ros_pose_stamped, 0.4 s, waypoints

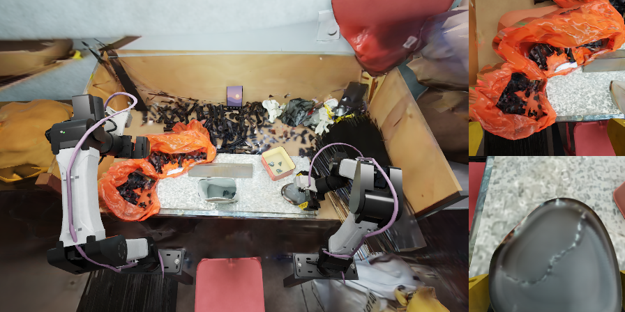R 261 -236 24, 0 66 -75, 99 8 7, 92. L 271 335 315, 45 -2 -89, -2 -100 1, 94. Camera -126 -3 936, 52 2 -85, 3 -100 -1
right_pose: {position: {x: 0.2606, y: -0.2357, z: 0.0241}, orientation: {x: -0.625, y: -0.696, z: -0.263, w: 0.234}}
right_gripper: {position: 0.0920}
left_pose: {position: {x: 0.2707, y: 0.3348, z: 0.3149}, orientation: {x: 0.973, y: -0.009, z: 0.232, w: 0.006}}
left_gripper: {position: 0.0944}

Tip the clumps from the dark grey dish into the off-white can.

right_pose: {position: {x: 0.2445, y: -0.2385, z: 0.0148}, orientation: {x: -0.637, y: -0.692, z: -0.229, w: 0.250}}
right_gripper: {position: 0.0788}
left_pose: {position: {x: 0.2707, y: 0.3347, z: 0.3151}, orientation: {x: 0.973, y: -0.009, z: 0.232, w: 0.006}}
